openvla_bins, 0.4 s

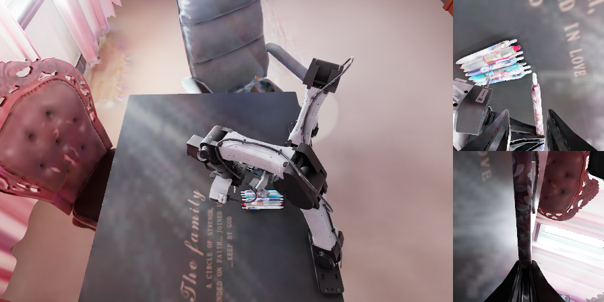R 59 48 1014, -90 -7 42, -35 -44 -83, 10. L 27 100 935, 26 46 85, -91 -18 38, 36. Camera 948, 0 -57 -82

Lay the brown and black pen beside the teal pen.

128 129 126 129 125 128 10 127 119 139 127 125 121 93
